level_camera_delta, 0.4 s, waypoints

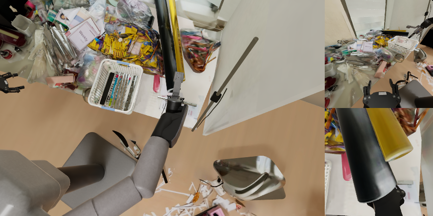R 66 1045 309, 9 90 43, 98 0 -22, 23. L -693 914 351, 69 57 45, 55 -1 -84, 70. Camera 1064, 0 97 23, 100 1 0

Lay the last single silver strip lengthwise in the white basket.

R498503492499500500499
